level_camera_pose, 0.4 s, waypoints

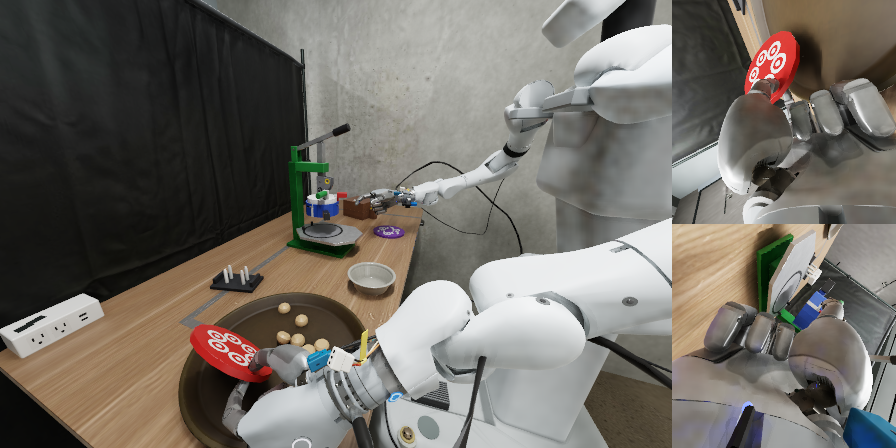R 119 250 921, -69 16 -70, 65 -27 -71, 66, tips -28 -119 246, -26 -201 247, -3 -140 142, 17 -141 135, 35 -148 125. L -129 316 248, -55 37 75, -40 67 -63, 7, tips -54 157 218, -55 173 221, -30 149 127, -9 151 124, 10 157 116. Camera 407, 0 34 94, 100 1 0
R530562480431516430565473429066t500500500i500500500m500500500r500500500l500500500 L468579312445537575460567437007t500500500i500500500m500500500r500500500l500500500

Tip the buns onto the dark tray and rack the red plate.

R530562480431516430565473429067 L465575317447544573449552431000
